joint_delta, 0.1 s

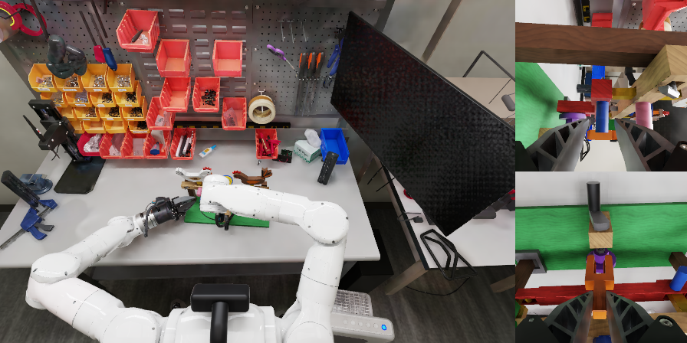R joints 32 -75 -13 -96 -1 -6 79, 480 39 165, 48 -1 -88, 7 100 2, 12. L joints -9 -24 50 -82 -153 38 -57, 497 176 113, 47 -88 5, 2 6 100, 24. Camera -81 -61 1046, 62 -2 -78, 0 -100 3

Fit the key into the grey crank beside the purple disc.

R505488487507501494494488 L500500500500500500500501
